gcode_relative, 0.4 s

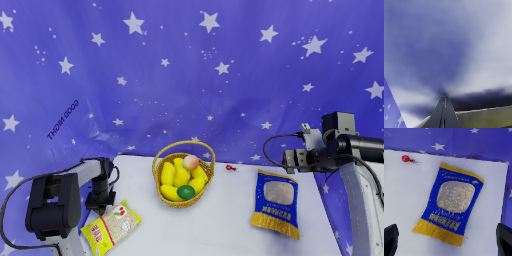R 279 -356 307, 46 -1 -89, -1 -100 1, 98. L 266 359 15, -33 16 -93, 7 -98 -19, 0. Camera -71 3 842, 70 -3 -71, -4 -100 0

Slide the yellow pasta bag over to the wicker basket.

T2 G91 G1 X0.2 Y0.3 Z0.1 A-0.1 B0.2 C-0.2 S0.0
